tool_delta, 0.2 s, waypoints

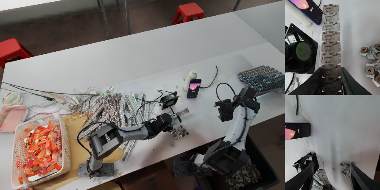R 418 762 364, -6 92 39, 27 39 -88, 58. L 167 874 366, 59 57 58, 42 39 -82, 30. Camera 974, -1 85 53, 100 1 0

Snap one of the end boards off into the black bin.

R495504524500498504499 L543525524491520510470
